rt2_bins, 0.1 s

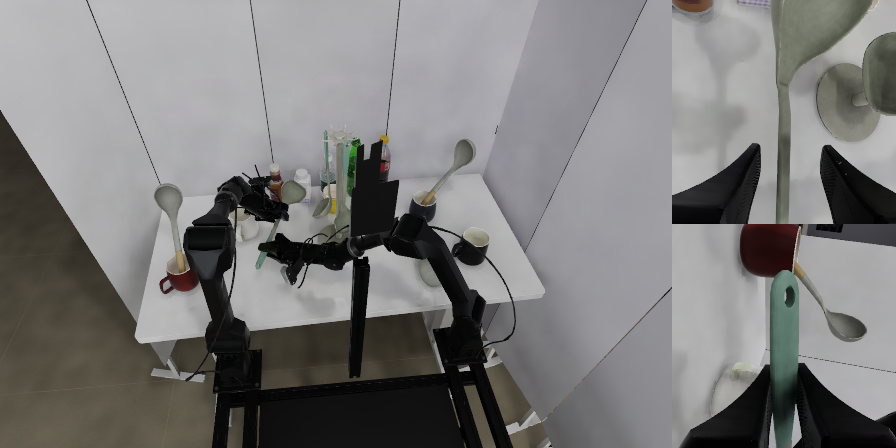R 284 222 112, 36 92 -16, -7 19 98, 15. L 391 172 134, 31 -47 -82, -36 -86 36, 43. Camera -544 105 1044, 69 -8 -71, -12 -99 0

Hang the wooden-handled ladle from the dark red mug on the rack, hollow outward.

0 128 128 128 128 128 128 255 123 140 137 129 126 131 144
